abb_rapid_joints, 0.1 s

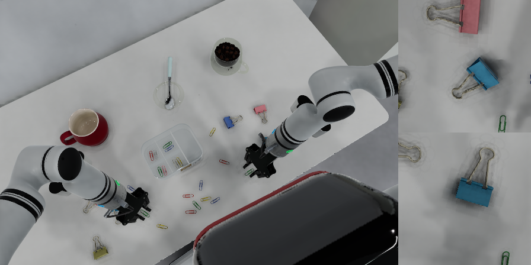R joints 27 76 -156 -106 56 43 153, 182 -154 34, -1 34 -94, -100 -1 0, 21. L joints -57 -95 150 60 -92 -68 297, 243 134 37, -32 -14 -94, 38 -93 1, 18. Camera 124 46 806, 27 -18 -95, -55 -83 0
T_ROB_R: MoveAbsJ [27.2,75.8,-155.8,-106.4,56.3,43.2,152.8], vmax, fine, tool0;
T_ROB_R: g_MoveTo 20.9;
T_ROB_L: MoveAbsJ [-56.9,-95.2,150.4,59.9,-92.3,-68.1,296.5], vmax, fine, tool0;
T_ROB_L: g_MoveTo 18.2;

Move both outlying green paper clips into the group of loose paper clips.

T_ROB_R: MoveAbsJ [26.3,78.4,-157.1,-102.4,55.8,40.8,150.8], vmax, fine, tool0;
T_ROB_R: g_MoveTo 22.1;
T_ROB_L: MoveAbsJ [-56.0,-98.4,151.0,55.2,-91.8,-66.7,299.1], vmax, fine, tool0;
T_ROB_L: g_MoveTo 18.4;
